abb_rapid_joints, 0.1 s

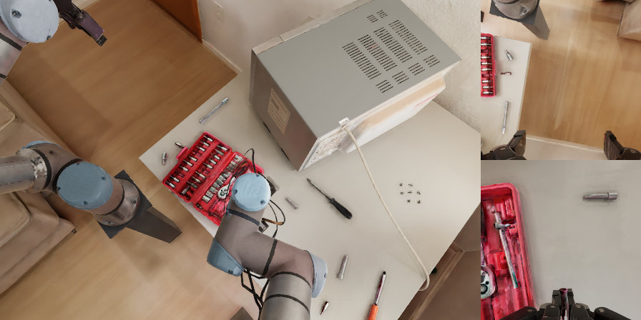R joints 116 -94 134 -131 -90 205, 275 -22 71, 0 1 -100, 3 -100 -1, 9. L joints 110 -120 107 -87 -91 8, 249 534 374, 18 4 -98, -22 97 0, 88. Camera 160 -116 928, 24 26 -93, 74 -67 0
T_ROB_R: MoveAbsJ [116.0,-94.0,134.2,-130.6,-90.1,205.1], vmax, fine, tool0;
T_ROB_R: g_MoveTo 8.9;
T_ROB_L: MoveAbsJ [110.3,-120.2,107.2,-86.8,-91.1,7.9], vmax, fine, tool0;
T_ROB_L: g_MoveTo 87.5;

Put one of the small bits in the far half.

T_ROB_R: MoveAbsJ [129.6,-79.9,118.6,-128.8,-90.4,242.3], vmax, fine, tool0;
T_ROB_R: g_MoveTo 0.0;
T_ROB_L: g_MoveTo 87.4;
